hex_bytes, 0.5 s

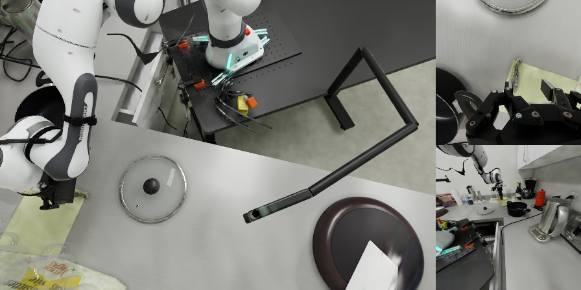R -488 882 147, -5 100 -1, 2 -1 -100, 57. Camera 1005, 0 95 33, 100 0 0

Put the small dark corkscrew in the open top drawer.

7167ACAE68067DF8127A6
